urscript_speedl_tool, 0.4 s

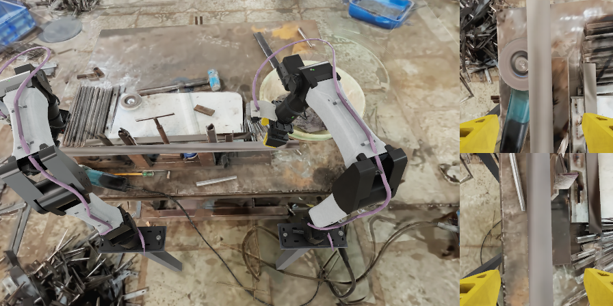R 92 603 437, -44 90 3, -1 -4 100, 63. L -541 609 428, -41 91 3, 0 -3 100, 64. Camera 849, -2 85 52, 100 3 0

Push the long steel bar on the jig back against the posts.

speedl(in_tool([-0.001, 0.000, -0.002, 0.00, 0.00, 0.00]), a=5) # right
rq_move(83) # right
speedl(in_tool([0.000, 0.000, 0.000, 0.00, 0.00, 0.00]), a=5) # left
rq_move(82) # left
